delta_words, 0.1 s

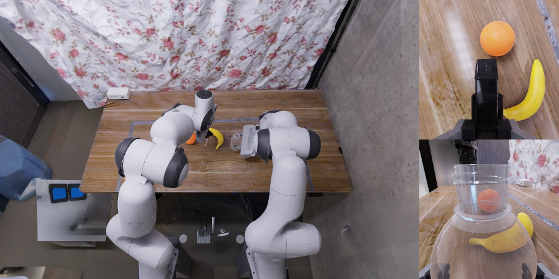R 126 1184 724, -91 38 15, 16 0 99, 58. L -43 1055 715, 0 100 0, 32 0 95, 16. Camera 1248, -2 85 53, 100 2 0

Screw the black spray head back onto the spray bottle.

R right 0 close 41 L right 37 up 11 away 2 cw 1 close 16
